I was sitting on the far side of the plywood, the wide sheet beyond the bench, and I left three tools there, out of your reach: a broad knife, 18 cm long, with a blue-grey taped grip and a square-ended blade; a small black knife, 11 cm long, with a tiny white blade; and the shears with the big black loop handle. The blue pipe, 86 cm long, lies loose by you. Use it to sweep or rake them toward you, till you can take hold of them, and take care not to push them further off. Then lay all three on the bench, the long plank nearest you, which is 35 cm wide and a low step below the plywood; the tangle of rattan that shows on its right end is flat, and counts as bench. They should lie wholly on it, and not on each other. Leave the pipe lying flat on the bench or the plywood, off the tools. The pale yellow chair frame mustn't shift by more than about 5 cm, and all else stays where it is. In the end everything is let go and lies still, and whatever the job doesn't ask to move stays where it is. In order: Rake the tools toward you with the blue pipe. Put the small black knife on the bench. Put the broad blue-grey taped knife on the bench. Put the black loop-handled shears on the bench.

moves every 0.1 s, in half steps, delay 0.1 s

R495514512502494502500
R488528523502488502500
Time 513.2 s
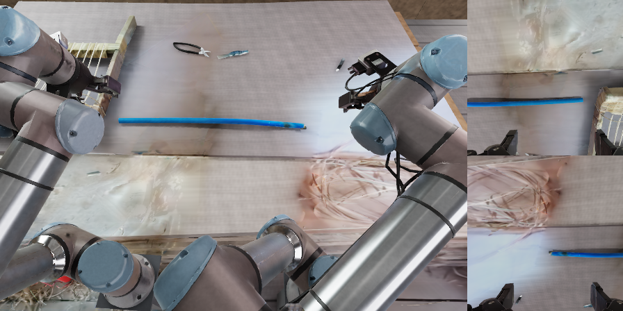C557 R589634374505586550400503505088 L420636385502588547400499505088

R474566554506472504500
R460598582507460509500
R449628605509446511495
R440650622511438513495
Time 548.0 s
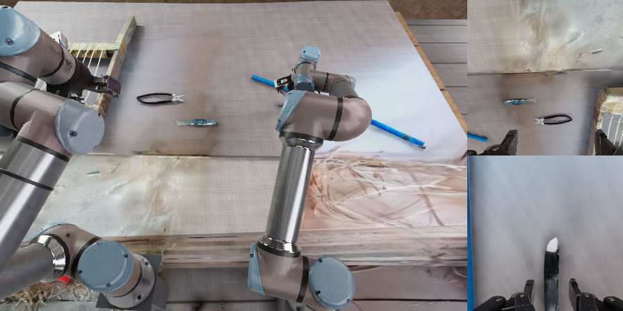C557 R573755489488599506455500411043 L420636385502588547400499505088

R500508498
R500504498
hold
hold
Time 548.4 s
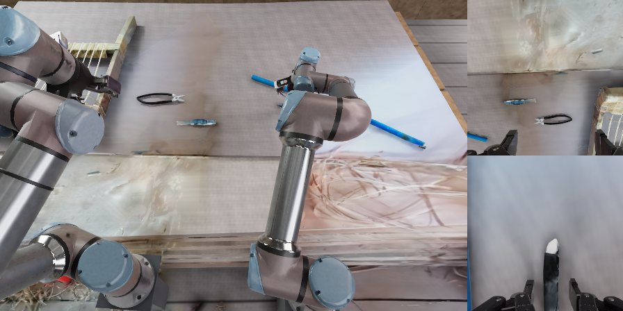C557 R573756489488599506455500411043 L420636385502588547400499505088

hold
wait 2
R500498502500500500460
R500498502500500500460
R500498502500500500460
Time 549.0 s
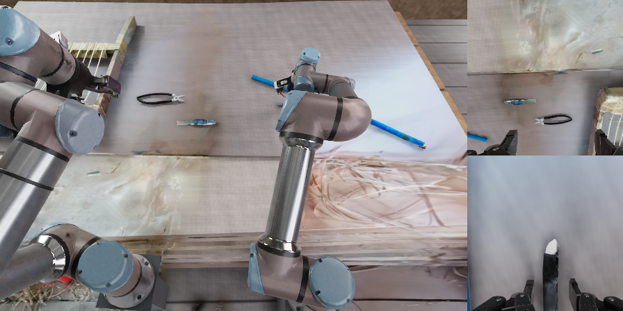C557 R573756489487599506455500411043 L420636385502588547400499505088

hold
R502498502500500498468
R502500500500500498481
R500490500500500500481
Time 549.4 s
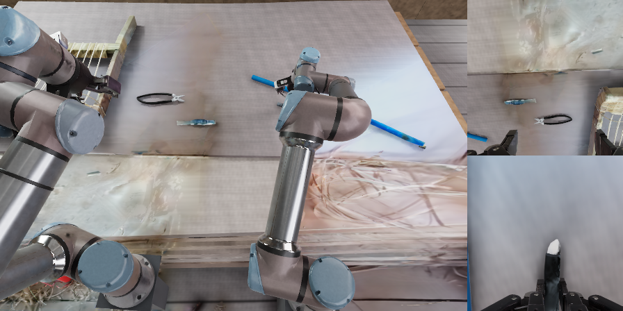C557 R573756489487599506455500411019 L420636385502588547400499505088

R500478500500500500481
R498448496
R498420494
R498410466
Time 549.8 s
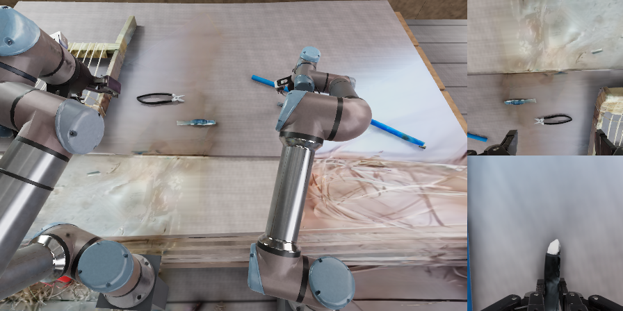C557 R573754489488599505455499411019 L420636385502588547400499505088

R496412438
R494438383
R495460341
R493478307
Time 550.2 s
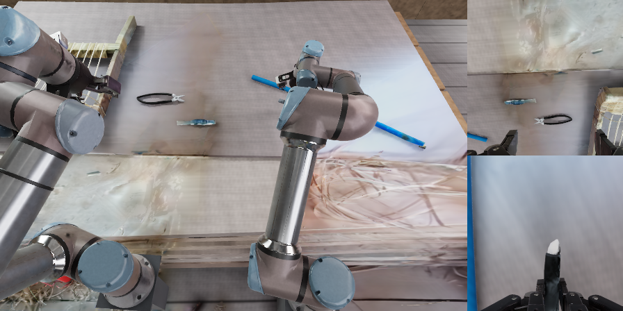C557 R572744482488599506455499411019 L420636385502588547400499505088

R490492285
R489498275
R489502269
R490502265
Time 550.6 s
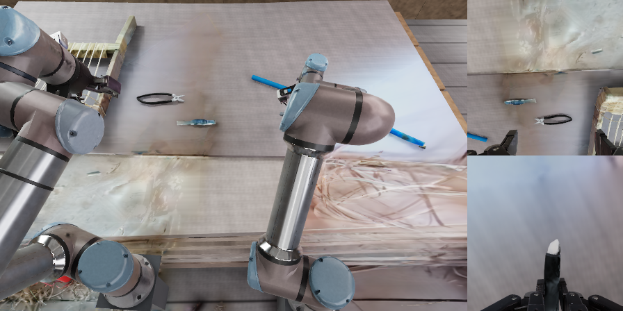C557 R572742458488599506455500411019 L420636385502588547400499505088

R488504265
R488504265
R488504265
R488506265
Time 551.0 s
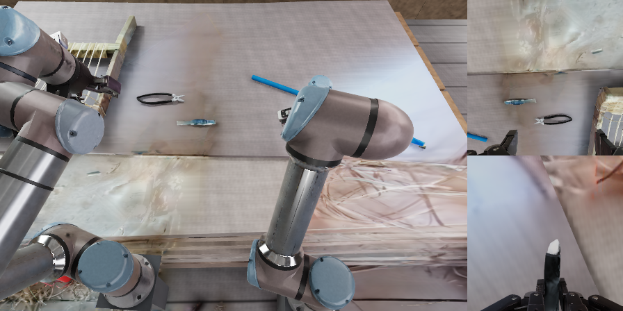C557 R570743430488599506455500411019 L420636385502588547400499505088

R488506265
R488522291
R490536315
R491564367
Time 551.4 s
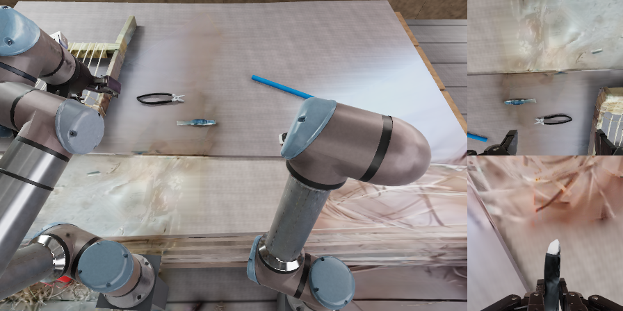C557 R569744403488599506455500411019 L420636385502588547400499505088

R494586411
R495588450
R496586472
R497568484
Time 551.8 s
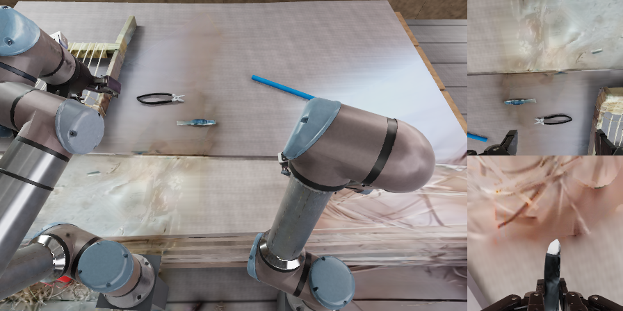C557 R569753390488599506455500411019 L420636385502588547400499505088

R499550492
R498532494
R498518496
R498510496
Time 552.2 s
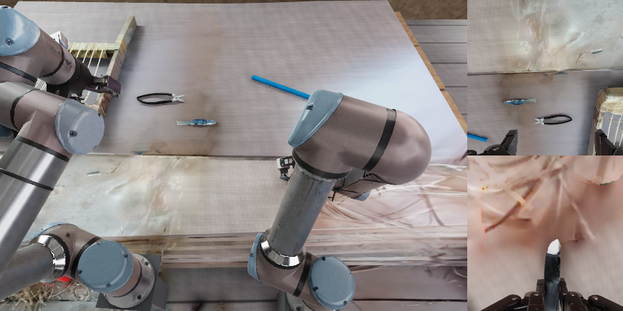C557 R569759389488599506455500411019 L420636385502588547400499505088

R498504496
R498502496
hold
hold
hold
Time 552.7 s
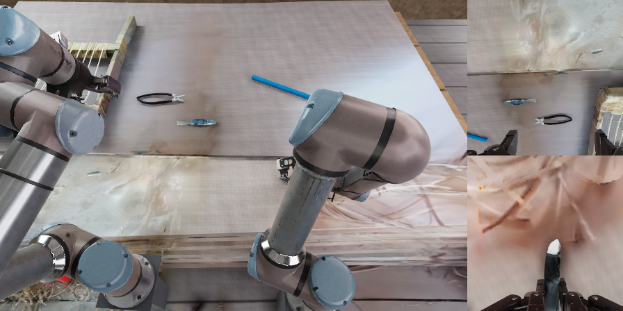C557 R569760389488599506455500411019 L420636385502588547400499505088

R500500500500498502529
R500500500500500500529
R500500500500500500529
R500500500500500500529
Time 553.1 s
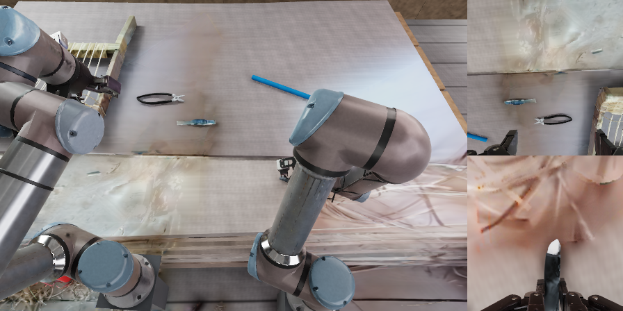C557 R569760388487599506455500411021 L420636385502588547400499505088

R500500500500500500524
R500500500500500500509
hold
hold
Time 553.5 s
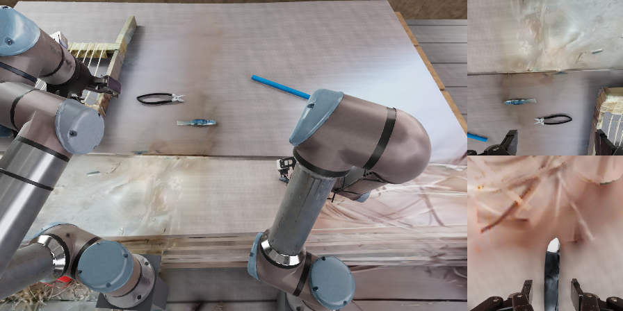C557 R568760388487599506455500411047 L420636385502588547400499505088

R500486500 L505514510498494500500
R500472500 L513528521498488498500
R502432502 L529566548494472496500
R504398502 L543598573492458493500
R522364503 L558630594491446491494
R540340505 L567650609489438489494
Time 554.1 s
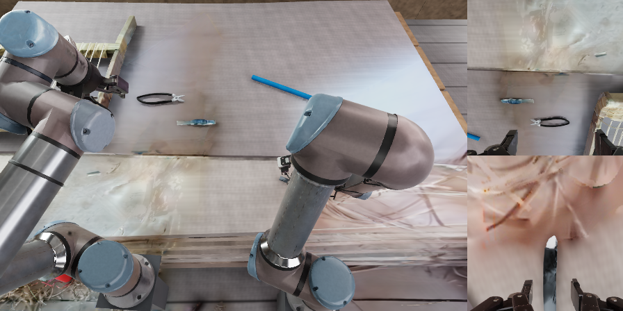C557 R569754388487599506455499411047 L423643389499589546400501495088

R568320505 L572664617489432489492
R592308506 L574670621489428487490
R606304505 L576674623489428487494
R616304506 L576676623489426487495
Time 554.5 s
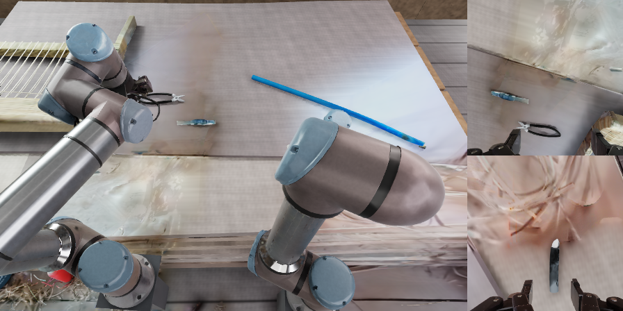C557 R576733389487599506455499411047 L431661403491591540405505468081

R600334505 L576676623489426487494
R584364504 L576676623487426489500
R556408502 L578674625489426489494
R534442500 L578674625487426489495
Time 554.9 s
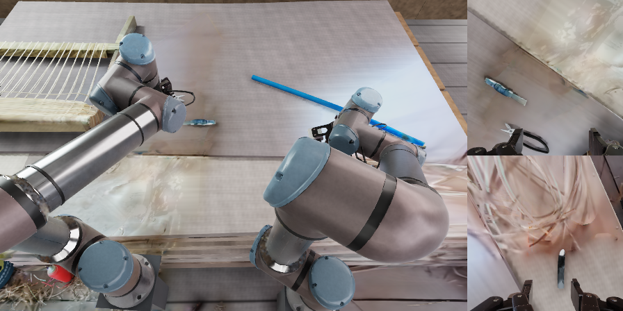C557 R588713390487599506455499411047 L440682418485594531420507440076

R520468501 L578676625489428487494
R510482501 L578676625487428487495
R506490500 L578676627489426487494
R504494500 L576676627487426487494
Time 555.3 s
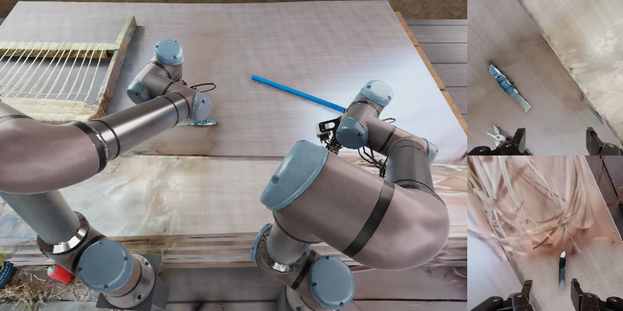C557 R591708390487599506455499411047 L449703433482596521442507419071

R502496500 L578676627487426487494
L578676625487426487495
L574674621487428487495
L572670619489430489495
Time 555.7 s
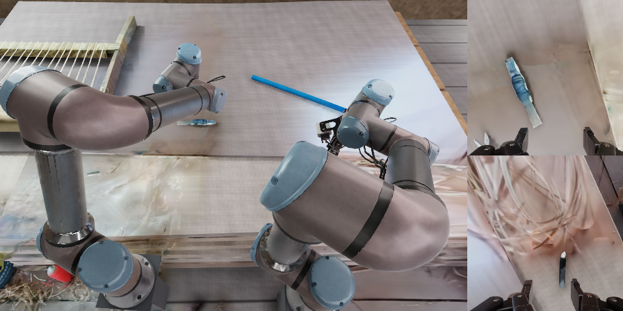C557 R591707390487599506455500411047 L459724449482598510470504405065

L560642598491440491500
L549616579492452493500
L531578552494468496500
L518548531496480498500
